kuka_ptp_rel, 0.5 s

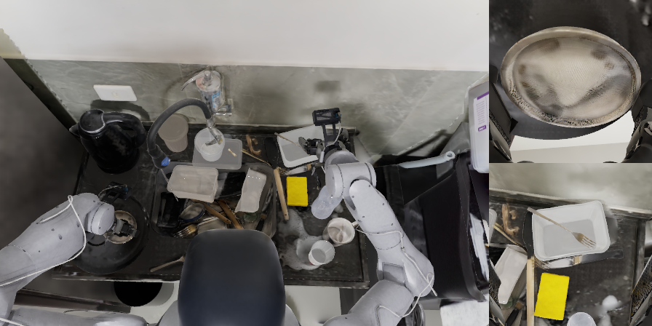R joints -18 -42 54 -109 -37 31 80, 561 -241 280, 80 12 -59, 15 -99 1, 121. L joints 90 48 -80 -126 -38 6 -43, 310 366 109, 11 4 -99, -25 -97 -6, 107. Camera 59 -27 1173, 42 1 -91, 3 -100 0

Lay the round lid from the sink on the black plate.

L: PTP_REL {A1 -2.91, A2 -2.47, A3 7.20, A4 3.60, A5 5.91, A6 -6.74, A7 -0.32}
L: GRIP(87.7)
